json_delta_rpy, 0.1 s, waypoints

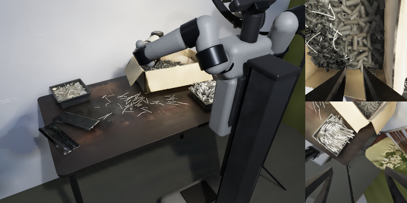R 281 -243 448, 31 1 -95, 64 -74 20, 89. L 565 74 168, 23 -9 -97, -93 28 -25, 27. Camera -582 678 814, 72 -38 -58, -46 -89 0

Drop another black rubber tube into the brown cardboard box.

{"left": {"position": {"x": -40.9, "y": 102.5, "z": 26.5}, "rotation": {"roll": -8.0, "pitch": 6.2, "yaw": 9.9}, "grip": 0.31}}
